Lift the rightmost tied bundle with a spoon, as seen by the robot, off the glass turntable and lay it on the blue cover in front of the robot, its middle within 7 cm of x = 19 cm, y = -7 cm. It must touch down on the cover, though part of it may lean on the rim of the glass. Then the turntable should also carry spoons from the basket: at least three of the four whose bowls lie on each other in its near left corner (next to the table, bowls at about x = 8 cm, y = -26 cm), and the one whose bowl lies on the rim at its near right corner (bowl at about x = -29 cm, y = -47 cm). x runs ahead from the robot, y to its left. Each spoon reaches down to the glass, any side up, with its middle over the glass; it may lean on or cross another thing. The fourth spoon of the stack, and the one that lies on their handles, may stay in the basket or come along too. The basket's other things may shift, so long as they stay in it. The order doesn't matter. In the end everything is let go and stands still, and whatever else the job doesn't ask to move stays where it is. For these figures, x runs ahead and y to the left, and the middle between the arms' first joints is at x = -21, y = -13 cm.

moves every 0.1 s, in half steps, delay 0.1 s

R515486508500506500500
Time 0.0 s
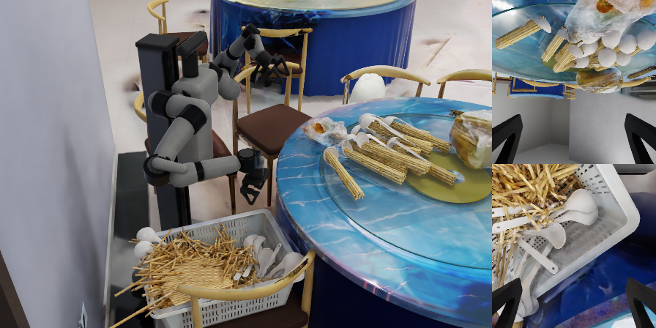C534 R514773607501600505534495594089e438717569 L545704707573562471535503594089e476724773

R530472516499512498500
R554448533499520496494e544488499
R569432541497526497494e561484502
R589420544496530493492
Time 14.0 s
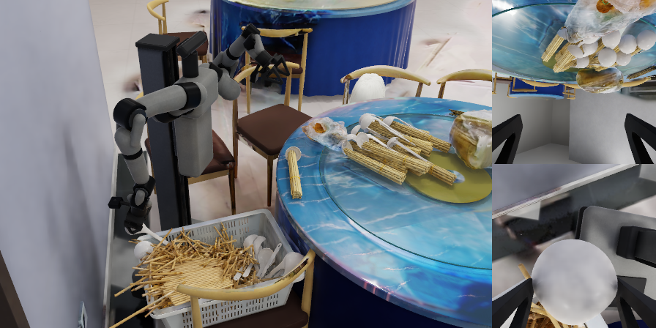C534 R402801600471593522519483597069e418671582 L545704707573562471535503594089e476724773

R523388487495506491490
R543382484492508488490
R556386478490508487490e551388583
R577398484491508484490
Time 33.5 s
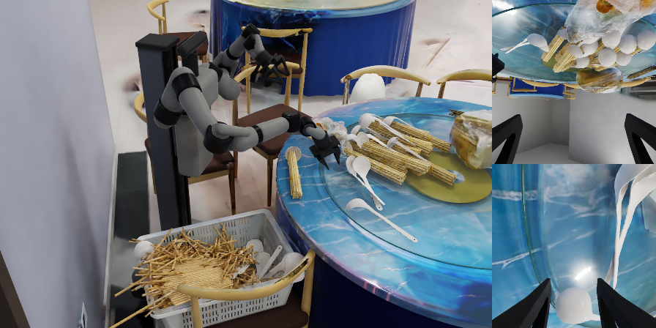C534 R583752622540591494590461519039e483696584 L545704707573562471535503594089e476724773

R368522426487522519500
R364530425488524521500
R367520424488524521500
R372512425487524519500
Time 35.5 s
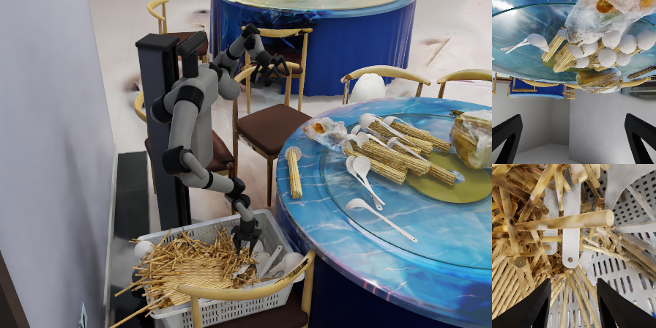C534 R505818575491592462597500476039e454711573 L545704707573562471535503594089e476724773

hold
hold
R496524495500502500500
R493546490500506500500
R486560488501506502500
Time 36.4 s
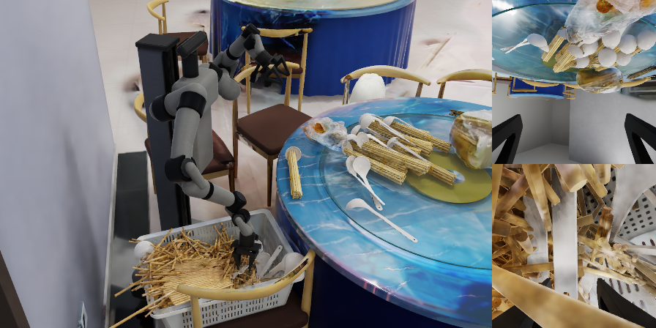C534 R504832570491592461596498474039e454720575 L545704707573562471535503594089e476724773

R495510504503502501461
R497502505503502501475
R499502504502502499480
R499500504502500499480
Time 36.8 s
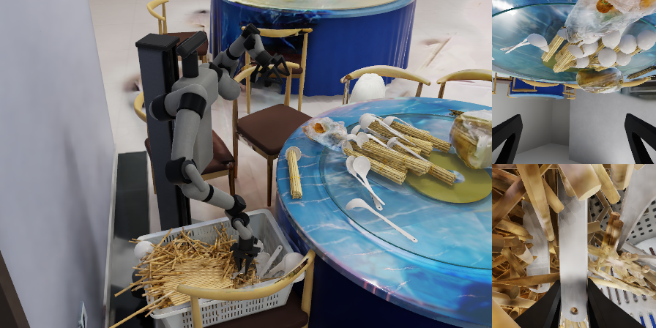C534 R503834569491592462596499473020e454722576 L545704707573562471535503594089e476724773

R499500504500500500480
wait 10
R499496498499498490490
R499490496496494480490
R496482495492492469490
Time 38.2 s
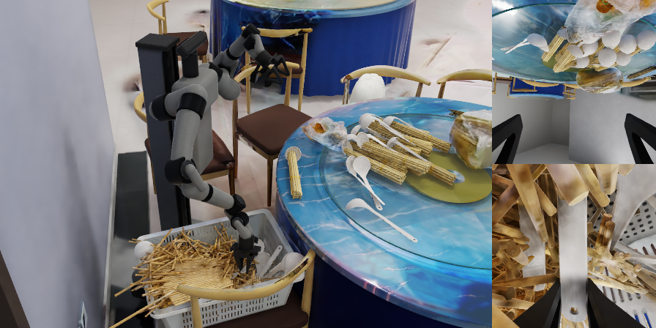C534 R505833570496592461597493475020e453722576 L545704707573562471535503594089e476724773

R495478489488490460490
R495476485485488450490
R497476482483486447490
R496476480483486445490
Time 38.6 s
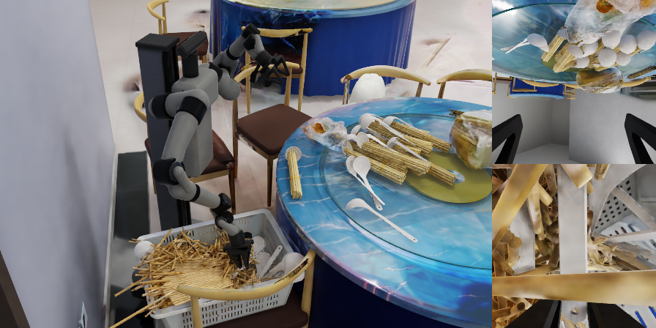C534 R505829570529584455591461486020e444722574 L545704707573562471535503594089e476724773

R493478485483486445490
R493482490485488450490
R492486494486488456490
R495484489491492469490e442532514
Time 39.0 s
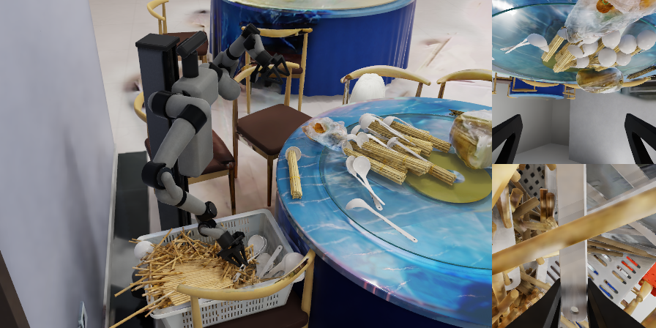C534 R506824568563561451570428500020e434727575 L545704707573562471535503594089e476724773

R493482492496494480490
R488482502502496493490
R486480502505498503490
R497462497508498506490e482458483
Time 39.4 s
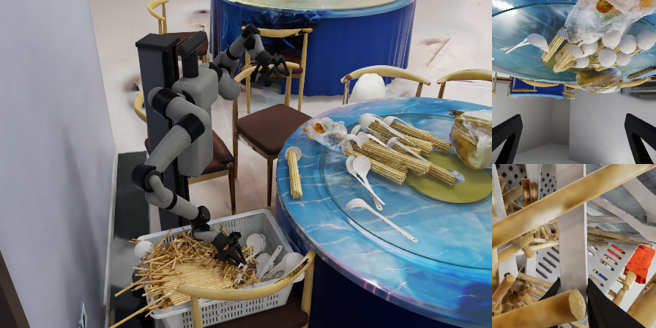C534 R504821568571552452561421503020e426729576 L545704707573562471535503594089e476724773

R503448491509498508490e487444477
R498424494514496517490
R490408503523494528490
R504366499528490531490
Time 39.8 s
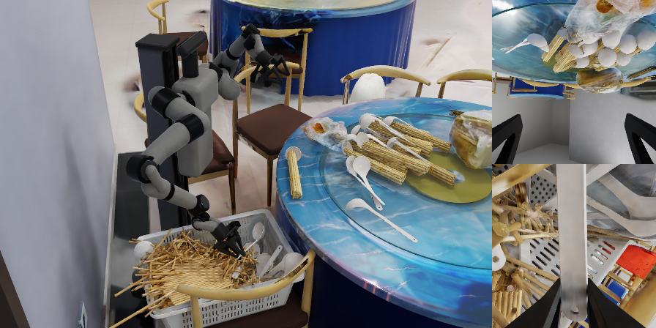C534 R503810570565565461568427494020e426712572 L545704707573562471535503594089e476724773

R511338488528490531490
R510330491528490535490
R509332495528490537490
R538336507527490533490
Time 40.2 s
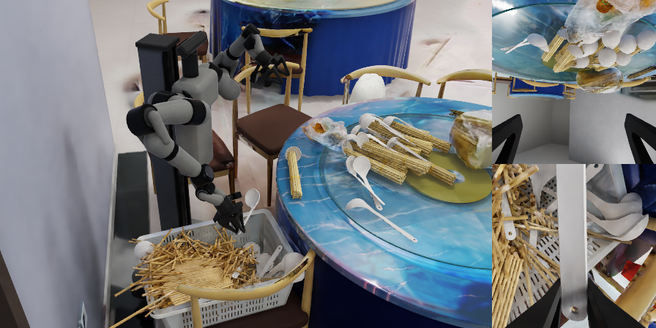C534 R503782572547587485585451482020e430672573 L545704707573562471535503594089e476724773

R560344519525490532490
R595380535518488526490
R610416543512492524490e520582443
R623462558508494519490e557650420
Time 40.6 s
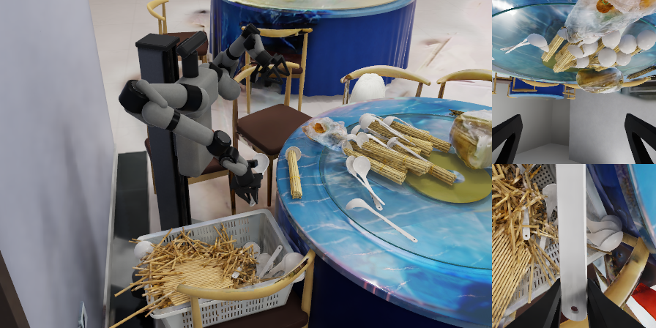C534 R516755577524597502595477481020e428663579 L545704707573562471535503594089e476724773

R637480569504492511490
R647484568500492506490
R645490570501492504490e647662500
R642498571502494508490e659602532
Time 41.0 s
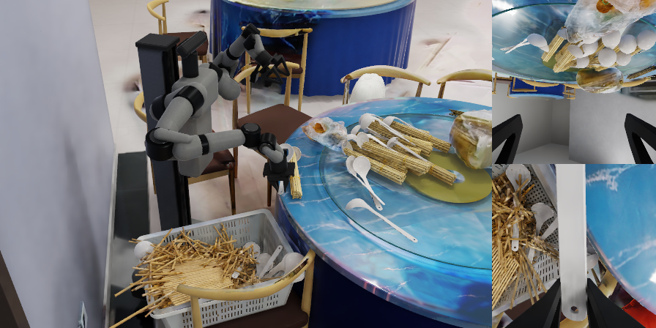C534 R540753588512599503598489485020e446694568 L545704707573562471535503594089e476724773

R643488571500492506490
R644480560496494501490
R640490559496496501490
R618506557e614482578
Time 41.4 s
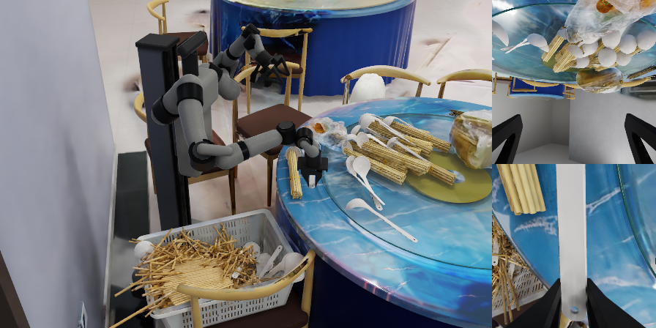C534 R567754599505600503599495487020e475707578 L545704707573562471535503594089e476724773

R608510550e598470580
R585498532
R561496521
R535494510
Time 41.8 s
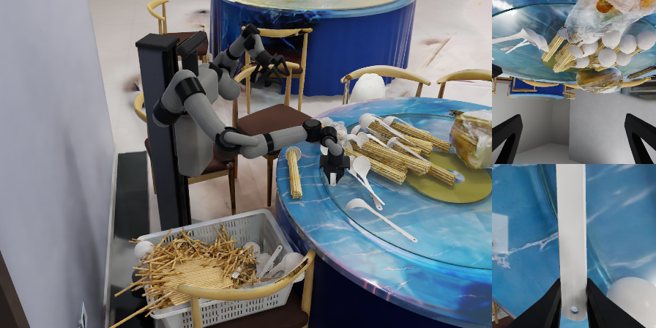C534 R585759608503600503599498488020e493705591 L545704707573562471535503594089e476724773

R516492497e509482510
R508488491e503480501
R503490489
R503494489
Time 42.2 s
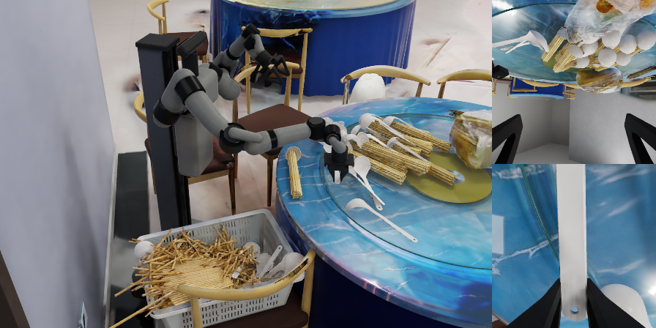C534 R588758610504600503599496489020e495703594 L545704707573562471535503594089e476724773

R501496491
R502496493
R503496495
R503496497
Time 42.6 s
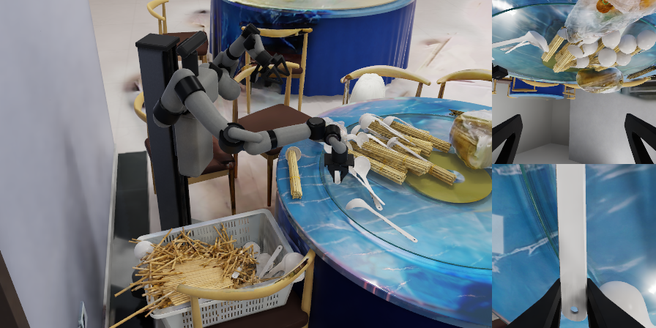C534 R588758609505600502599496489020e495703594 L545704707573562471535503594089e476724773

R501496497
hold
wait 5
R501522497
R502542493
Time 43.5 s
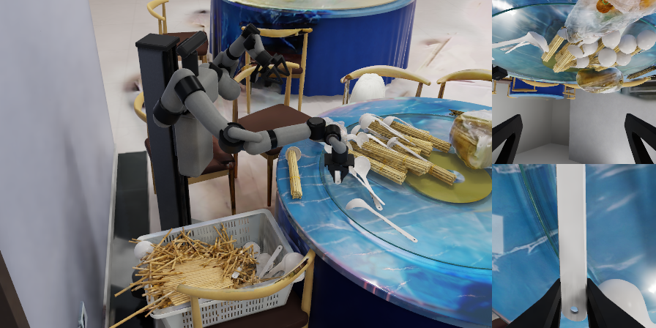C534 R589758609505600502599495488020e495703594 L545704707573562471535503594089e476724773

R500554492501500502490
R495562497e505506511
R498548501e507498510
R497534503
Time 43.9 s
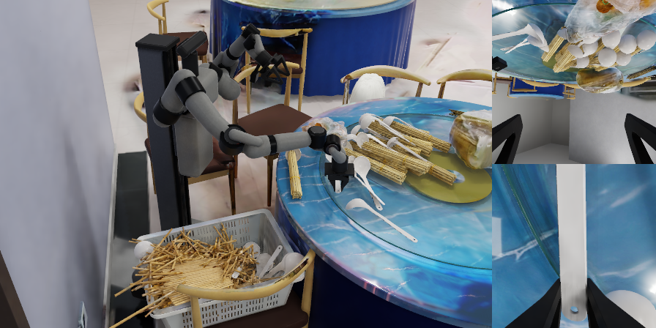C534 R589767606505600503599495487020e496705595 L545704707573562471535503594089e476724773

R502512508502498499516
R500508506501498502516
R499506503501500502515
R497506505
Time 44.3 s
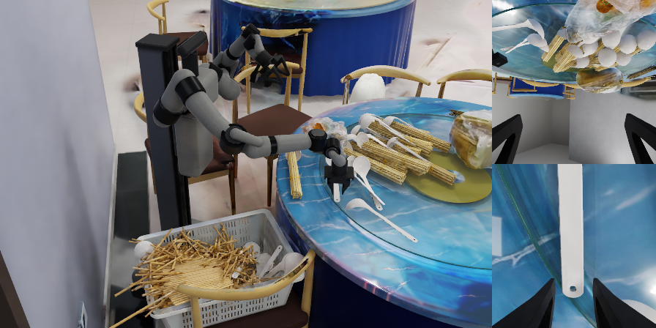C534 R589769606505600503599495488033e496705596 L545704707573562471535503594089e476724773

R497504505
R499504504
R499502503
hold
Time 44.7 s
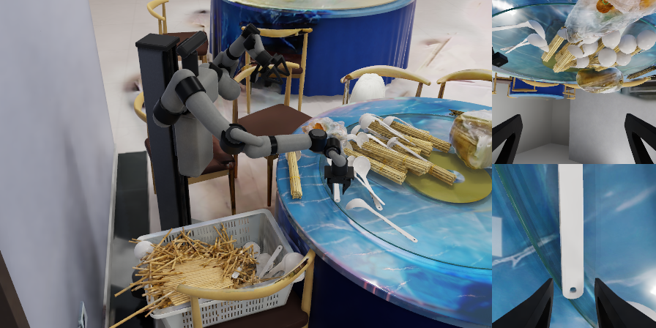C534 R589769607505600503599495488035e496705596 L545704707573562471535503594089e476724773

hold
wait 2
R497478499
R496454499
R494422500
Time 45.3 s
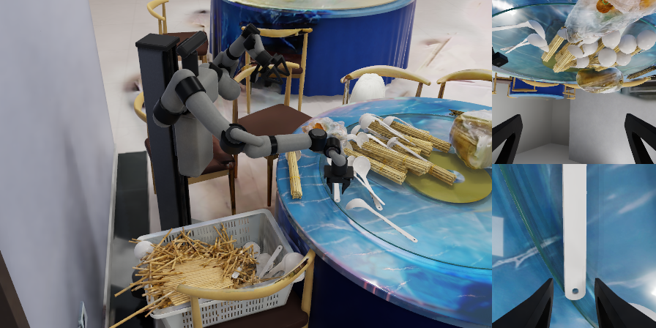C534 R588768607504600504599497488035e496704595 L545704707573562471535503594089e476724773

R491402499
R472400504e473426473
R453404510e463420468
R459424504
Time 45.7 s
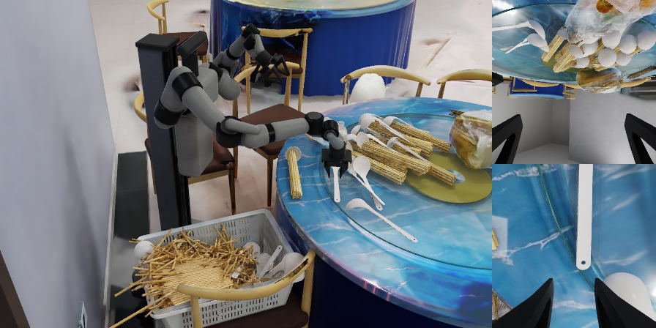C534 R584751610503600505599497489035e493695591 L545704707573562471535503594089e476724773

R473442500
R483476499
R489498499e494480500
R494504500e497484503
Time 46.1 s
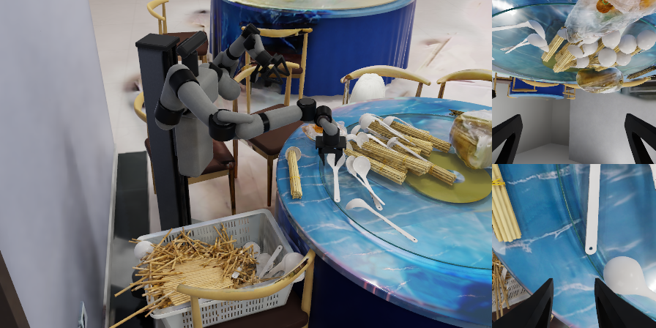C534 R579741611505600504599496488035e488687588 L545704707573562471535503594089e476724773

R501498496
R505492494
R503496495
R503496495
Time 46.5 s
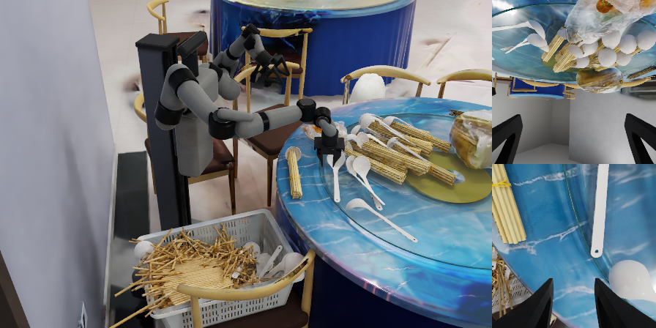C534 R578742611504600504599497489035e488686588 L545704707573562471535503594089e476724773

R501498497
hold
hold
hold
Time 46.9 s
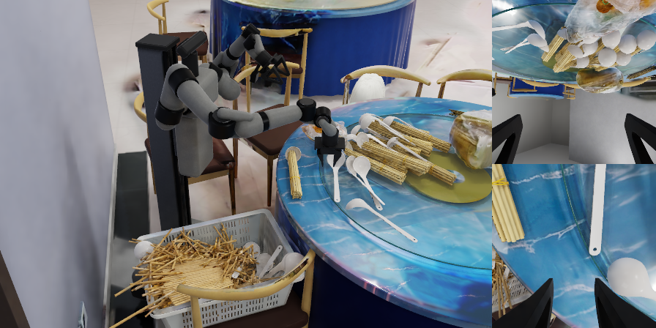C534 R579742611504600503599496488035e488686588 L545704707573562471535503594089e476724773

hold
hold
hold
hold
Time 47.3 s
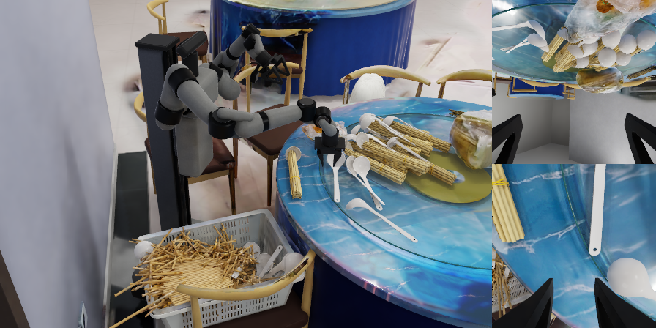C534 R579741611504600503599496488035e488686588 L545704707573562471535503594089e476724773

hold
hold
hold
hold
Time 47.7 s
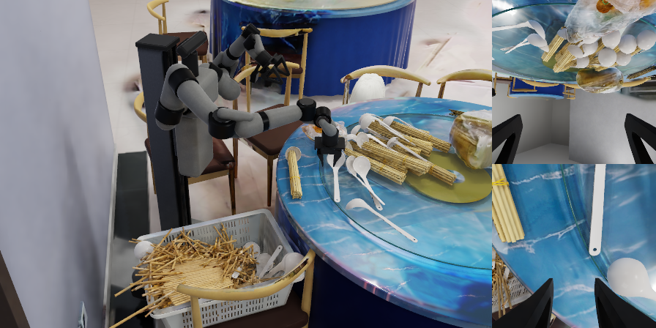C534 R579741611504600504599496488035e488686588 L545704707573562471535503594089e476724773

hold
hold
hold
hold
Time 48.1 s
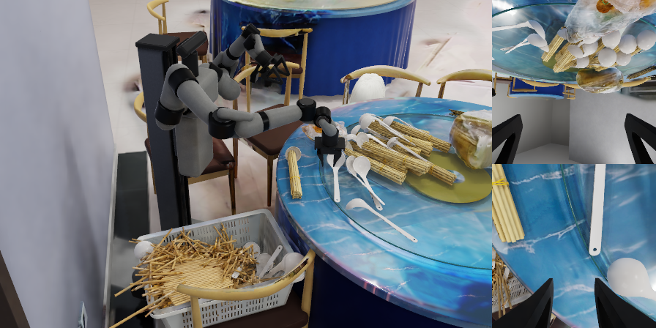C534 R579741611504600504599496488035e488686588 L545704707573562471535503594089e476724773

done
